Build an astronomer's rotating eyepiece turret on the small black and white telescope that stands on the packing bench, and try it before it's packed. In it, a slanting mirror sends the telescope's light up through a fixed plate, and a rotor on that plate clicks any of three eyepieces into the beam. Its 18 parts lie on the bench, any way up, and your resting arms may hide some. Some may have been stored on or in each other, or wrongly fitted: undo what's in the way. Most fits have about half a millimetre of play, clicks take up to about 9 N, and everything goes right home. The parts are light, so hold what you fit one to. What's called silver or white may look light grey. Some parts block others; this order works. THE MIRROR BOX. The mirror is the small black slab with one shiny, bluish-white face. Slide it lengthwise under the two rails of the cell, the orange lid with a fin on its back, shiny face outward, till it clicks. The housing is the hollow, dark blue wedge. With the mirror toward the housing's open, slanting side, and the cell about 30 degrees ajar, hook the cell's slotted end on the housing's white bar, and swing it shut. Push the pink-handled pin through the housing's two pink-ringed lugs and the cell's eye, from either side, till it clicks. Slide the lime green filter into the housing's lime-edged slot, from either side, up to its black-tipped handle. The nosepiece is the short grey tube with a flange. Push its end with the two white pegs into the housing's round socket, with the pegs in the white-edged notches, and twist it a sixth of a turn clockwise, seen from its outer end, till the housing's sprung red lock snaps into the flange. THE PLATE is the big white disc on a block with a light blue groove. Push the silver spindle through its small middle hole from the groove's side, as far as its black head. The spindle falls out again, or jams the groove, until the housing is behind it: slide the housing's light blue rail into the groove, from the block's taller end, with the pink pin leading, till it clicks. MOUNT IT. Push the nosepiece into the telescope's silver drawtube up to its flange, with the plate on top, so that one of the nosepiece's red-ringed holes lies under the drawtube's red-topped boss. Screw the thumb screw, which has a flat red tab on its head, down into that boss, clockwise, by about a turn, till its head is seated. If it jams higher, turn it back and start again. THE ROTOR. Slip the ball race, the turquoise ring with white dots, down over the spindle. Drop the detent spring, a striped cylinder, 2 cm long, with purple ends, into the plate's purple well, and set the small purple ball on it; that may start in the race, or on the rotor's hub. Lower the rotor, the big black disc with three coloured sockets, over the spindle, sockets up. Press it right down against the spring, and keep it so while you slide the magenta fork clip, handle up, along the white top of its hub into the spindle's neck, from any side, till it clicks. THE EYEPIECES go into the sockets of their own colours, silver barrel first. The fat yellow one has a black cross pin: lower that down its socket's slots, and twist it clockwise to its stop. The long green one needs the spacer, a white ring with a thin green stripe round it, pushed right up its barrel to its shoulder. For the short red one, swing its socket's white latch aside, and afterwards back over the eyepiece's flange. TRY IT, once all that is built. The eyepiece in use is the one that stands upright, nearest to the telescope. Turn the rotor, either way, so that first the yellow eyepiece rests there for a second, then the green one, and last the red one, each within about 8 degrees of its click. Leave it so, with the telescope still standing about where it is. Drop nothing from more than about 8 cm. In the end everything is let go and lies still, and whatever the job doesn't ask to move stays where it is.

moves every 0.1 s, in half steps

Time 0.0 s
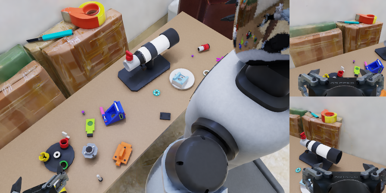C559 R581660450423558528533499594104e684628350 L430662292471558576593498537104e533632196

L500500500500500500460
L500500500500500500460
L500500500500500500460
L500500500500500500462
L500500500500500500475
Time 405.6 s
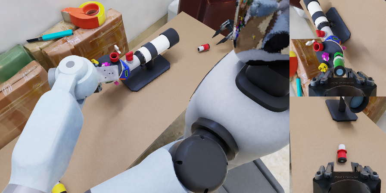C559 R595725472430568479460486590045e663628412 L462668373496582557511557418030e448602240

L503506503
L501506504
L501506504
L501508504
L502508506
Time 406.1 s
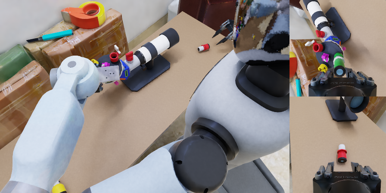C559 R595725472430568479460486590045e663628412 L462669373496582557511557419030e448602241

L502508506
L500508506
L500510506
L500508506
L502508506
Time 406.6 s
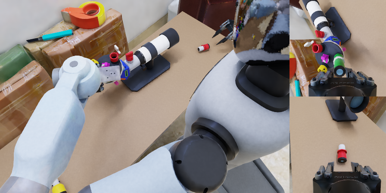C559 R595725472430568479460486590045e663628412 L463671375496582557511557418030e447602243

L502508506
L501510504
L500508506
L501508507
L501508507
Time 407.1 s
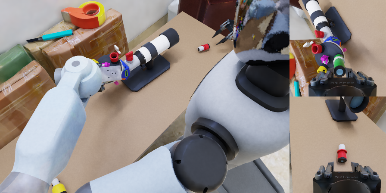C559 R595725472430568479460486590045e663628412 L463673376496582557511557418030e446602245

L501508504
L501508504
L501506504
L503510503
L500500500
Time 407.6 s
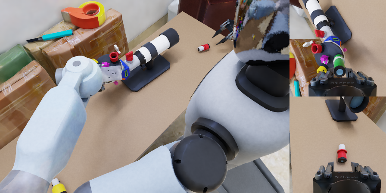C559 R595725472430568479460486590045e663628412 L462674377496582557511557419030e445602246

L500500500
hold
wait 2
L501498499
L502496496
L502496496500500500514
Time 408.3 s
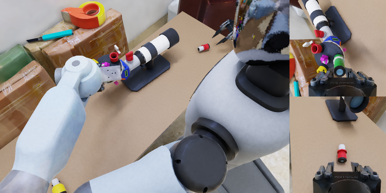C559 R595725472430568479460486590045e663628412 L463674377496582557511557418030e445602246

L501496499501500501510
L500496500501498501508
hold
hold
hold
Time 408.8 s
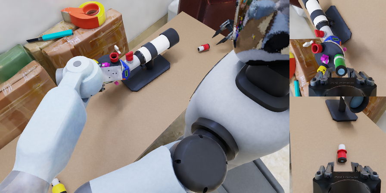C559 R595725472430568479460486590045e663628412 L463674377495582557511557419039e446602245

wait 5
L501490492
L500478484
L500468473
L499462466501498499500
L500430479501498499519
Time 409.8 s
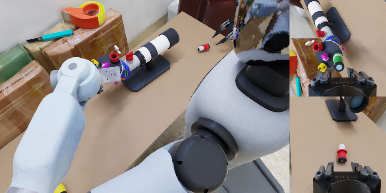C559 R595725472430568479460486590045e663628412 L463666371496582557513557419041e449602239

L500400494501500499519
L497426505503502503514
L495472507
hold
hold
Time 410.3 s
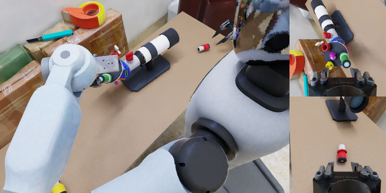C559 R595725472430568479460486590045e663628412 L463655371495582557512558419057e450600237

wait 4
L496502496501498499500e503504492
L490510485503494495500e513514475
L479520470506488489500e527528449
L476532455509482484500e544538429
L472540442512476481500e563544412
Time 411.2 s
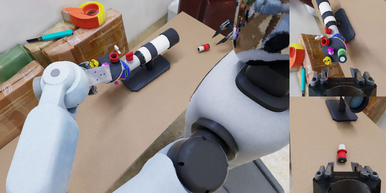C559 R595725472430568479460486590045e663628412 L458659365495578562524561425057e457605227

L472546429512470481500e581546404
L474548419514466480500e599544401
L477544414517466480500e616538402
L481542410517464480500e630534409
L484538407515462481500e636524422
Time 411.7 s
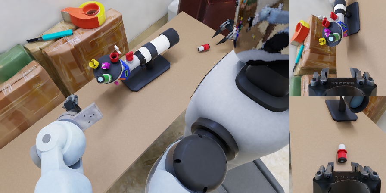C559 R595725472430568479460486590045e663628412 L450669344487570571554565447057e484615204

L491534412515462484500e638514436
L494528417512464487500e633504451
L497522425511468488500e620498466
L498514438509472492500e603494478
L500512452506478495500e579492486
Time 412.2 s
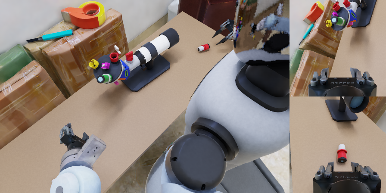C559 R595725472430568479460486590045e663628412 L447673326472564572572564472057e513616194

L503506473504488496500e547494493
L504504489e520496498
L503502497
hold
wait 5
L493504495501496499500e503502500
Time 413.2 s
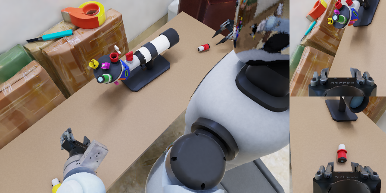C559 R595725472430568479460486590045e663628412 L447674323470563572574563475057e518616193

L475518484507488493500e510506499
L451538466515478487500e518514500
L433564442521468481500e524520500
L423588419525458477500e531526502
L428614398526452475500e534530502
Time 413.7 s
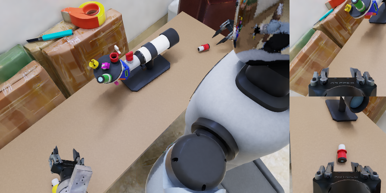C559 R595725472430568479460486590045e663628412 L434687311460554574584554506057e524619193

L441634382523448474500e534534505
L460646373520448474500e532534506
L482646377517452477500e529532506
L501634387510458481500e524528506
L511608410505468485500e518522505
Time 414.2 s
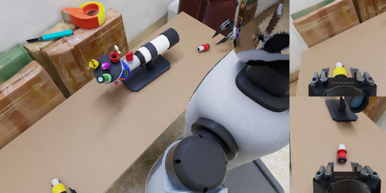C559 R595725472430568479460486590045e663628412 L428720283442553561581534548057e531626194

L510568445503482492500e511516504
L504528478502492496500e504508502
L499506496
hold
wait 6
R493508498 L495502507500502500500
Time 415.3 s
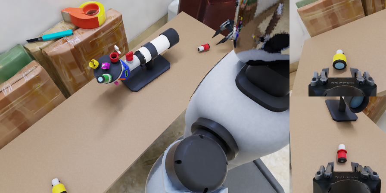C559 R595726472430568479459486590045e663628411 L429726278440554559579531553057e532628195

R486516496 L489504512501504501500
R482518495500498500500 L489506515
R482516495 L492506512501504499500
R485510498 L495504510
R487510498 L491506508
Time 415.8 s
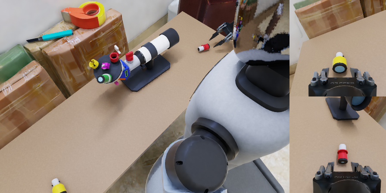C559 R592730471430569479459486590045e662633411 L426727281441553561580530551057e529630195

R490508498 L492510509
R489508496 L491510511
R490506498 L491510508
R490506495 L493508507
R492504497 L494508505
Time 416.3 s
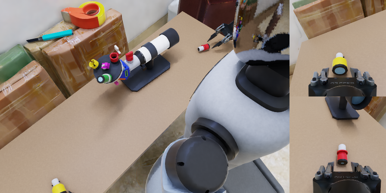C559 R590731471430569479459486590045e661634411 L424728283441553561580530551057e526633196

R493504495e499516496 L496508504
R493504498e498516494 L494506505
R493504498 L494508505
R493504498 L495506507
R493504498 L496508504
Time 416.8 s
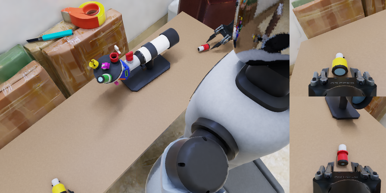C559 R589733470430569479459486590045e661637410 L423730285441553561580530551057e525634196

R493504498 L494508505
R492504497 L494508505
R492506497 L495506507
R492506497 L494506505
R492506497 L494508505
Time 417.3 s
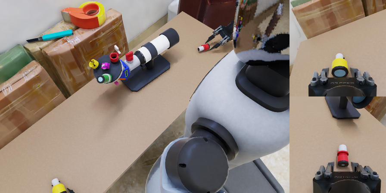C559 R588734470430569479459486590045e661638410 L422731286441553561580530551057e523636197

R496502498500500500460 L497506503500502500460
R497500500500500500460 L500504500500502500460
R499500499500498500466 L500502500499500501460
R499500499500498500471 L500502500497500500460
R499500501500500500471 L501502501499500499460
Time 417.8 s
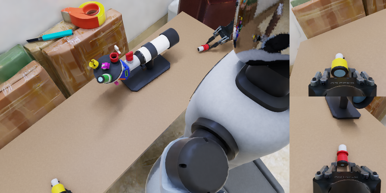C559 R587734470430569478458486590030e660638410 L421731287441553561580530551045e523636197

R500500500500500500471 L503502500500502500460
hold
hold
hold
hold
R500486500 L500488500
